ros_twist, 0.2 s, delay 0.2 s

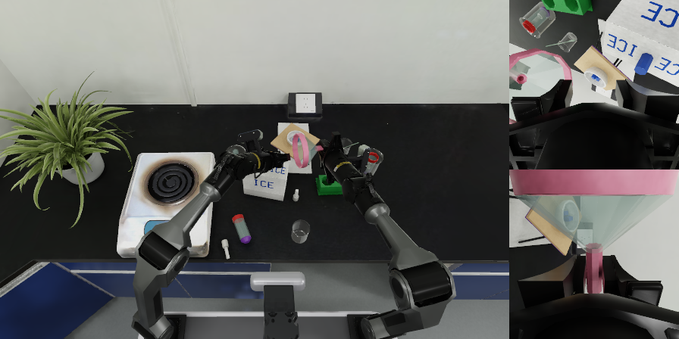R 475 -180 267, 91 22 -36, 37 1 93, 16. L 442 -31 248, 56 -51 -65, 19 84 -50, 49. Camera -117 17 998, 57 1 -82, 0 -100 -2

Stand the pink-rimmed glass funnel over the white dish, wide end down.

right_twist: {linear: {x: 0.072, y: 0.038, z: 0.052}, angular: {x: -0.73, y: -0.47, z: 0.21}}
right_gripper: {position: 0.000}
left_twist: {linear: {x: 0.038, y: 0.057, z: -0.023}, angular: {x: 0.61, y: -0.39, z: -0.19}}
left_gripper: {position: 0.050}
